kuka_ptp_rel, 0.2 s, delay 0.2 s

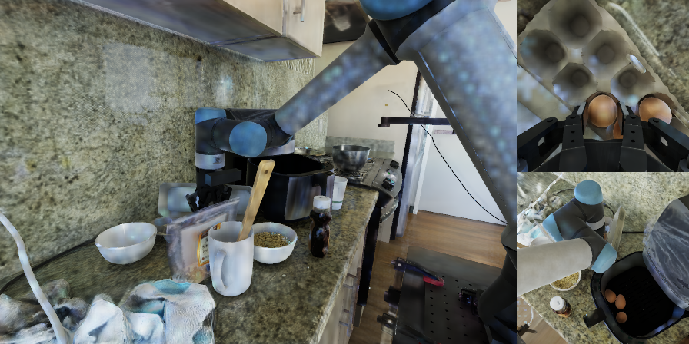R joints -187 -57 93 -131 -91 189, 678 51 52, 7 -2 -100, 27 96 0, 34. Camera 212 534 357, 52 -82 -25, -84 -54 1

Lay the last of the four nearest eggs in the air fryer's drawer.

PTP_REL {A1 0.00, A2 -1.43, A3 -0.53, A4 2.01, A5 0.00, A6 0.00}
GRIP(33.1)
